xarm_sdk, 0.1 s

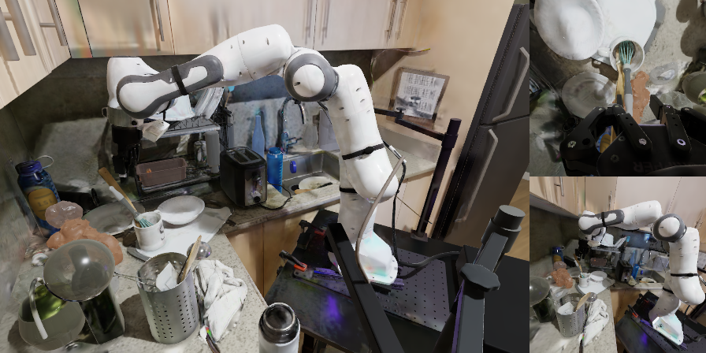R 646 296 429, 12 12 -99, -50 87 4, 48. Camera -67 775 818, 40 -79 -46, -89 -45 0
arm.set_servo_cartesian([646.2, 296.3, 429.2, 177.6, 9.4, -150.4])
arm.set_gripper_position(461)

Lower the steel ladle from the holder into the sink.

arm.set_servo_cartesian([620.1, 288.9, 471.3, 177.4, 9.8, -148.2])
arm.set_gripper_position(466)
